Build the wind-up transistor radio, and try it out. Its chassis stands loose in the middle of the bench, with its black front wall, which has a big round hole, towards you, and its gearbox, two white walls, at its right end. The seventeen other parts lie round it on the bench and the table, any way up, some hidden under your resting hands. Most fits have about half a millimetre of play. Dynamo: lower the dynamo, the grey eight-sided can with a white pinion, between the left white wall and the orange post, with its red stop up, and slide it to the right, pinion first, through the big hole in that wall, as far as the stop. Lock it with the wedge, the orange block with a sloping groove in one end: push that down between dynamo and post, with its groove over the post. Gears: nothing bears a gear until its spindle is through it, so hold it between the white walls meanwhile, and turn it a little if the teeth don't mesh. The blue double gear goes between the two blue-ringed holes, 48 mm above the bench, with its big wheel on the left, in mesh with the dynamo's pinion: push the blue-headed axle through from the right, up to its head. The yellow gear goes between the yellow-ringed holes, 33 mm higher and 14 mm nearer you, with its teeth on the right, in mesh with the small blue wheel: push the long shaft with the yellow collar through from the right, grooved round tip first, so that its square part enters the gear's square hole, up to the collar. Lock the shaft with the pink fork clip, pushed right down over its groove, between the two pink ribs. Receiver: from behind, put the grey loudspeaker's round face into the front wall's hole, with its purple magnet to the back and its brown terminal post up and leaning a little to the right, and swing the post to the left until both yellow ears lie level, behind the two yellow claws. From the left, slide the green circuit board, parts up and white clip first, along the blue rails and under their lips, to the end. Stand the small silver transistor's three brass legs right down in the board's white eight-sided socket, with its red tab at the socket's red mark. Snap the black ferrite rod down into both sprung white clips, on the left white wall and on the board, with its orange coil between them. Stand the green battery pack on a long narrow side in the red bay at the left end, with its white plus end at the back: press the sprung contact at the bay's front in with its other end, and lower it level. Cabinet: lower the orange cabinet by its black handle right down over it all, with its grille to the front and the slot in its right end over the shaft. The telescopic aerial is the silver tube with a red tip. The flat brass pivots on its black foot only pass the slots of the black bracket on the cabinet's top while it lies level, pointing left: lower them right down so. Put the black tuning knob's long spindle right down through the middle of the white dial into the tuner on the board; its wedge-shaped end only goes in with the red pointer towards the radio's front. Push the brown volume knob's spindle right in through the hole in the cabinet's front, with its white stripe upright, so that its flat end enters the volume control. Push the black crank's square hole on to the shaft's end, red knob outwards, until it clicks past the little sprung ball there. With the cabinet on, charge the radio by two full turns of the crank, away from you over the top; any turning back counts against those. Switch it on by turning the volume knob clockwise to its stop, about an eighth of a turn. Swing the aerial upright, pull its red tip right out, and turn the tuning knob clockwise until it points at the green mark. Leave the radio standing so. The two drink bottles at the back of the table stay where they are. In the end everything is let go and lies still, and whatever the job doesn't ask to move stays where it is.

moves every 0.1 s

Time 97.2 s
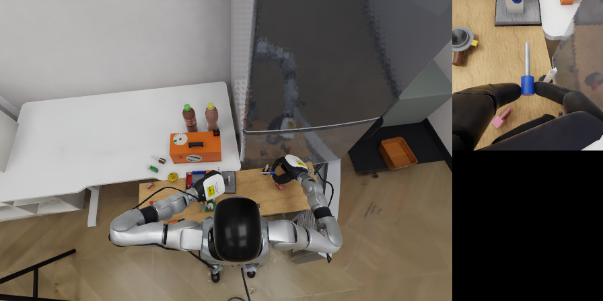C562 R556758354432573505502496600015e586712277 L482743336497587548596489525042e427680279

L470507500500494502490
L465509501500494504490
L453513500500493507490
L452513500500494507490
L462512499500495505490
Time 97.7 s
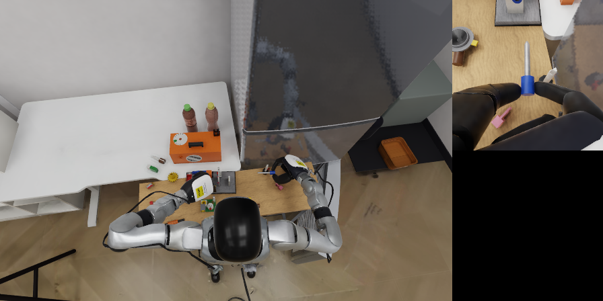C562 R556758354432573505502496600015e586712277 L469745336490586550595494530042e429674276

L461513499500495506490
L458516498500496508490
L455517498500496509490
L455519497499497509490
L453522497499498510490
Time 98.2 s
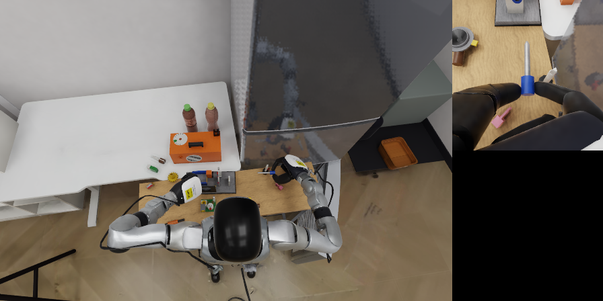C562 R556758354432573505502496600016e586712277 L455749336482584551595501532042e429674275

L451525496499499511490
L460520496499499509490
L462524495499500510490
L462529495498501510490
L460534494498502511490
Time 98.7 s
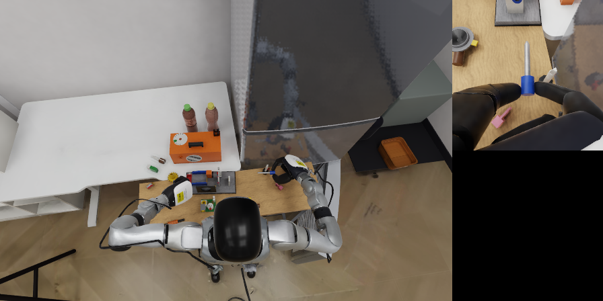C562 R556758354432573505502496600016e586712277 L444759337476581553595510529042e427680277

L467524494498500510490
L474522494498501509490
L480523493497501507490
L480525493497501507490
L480520492497500507490
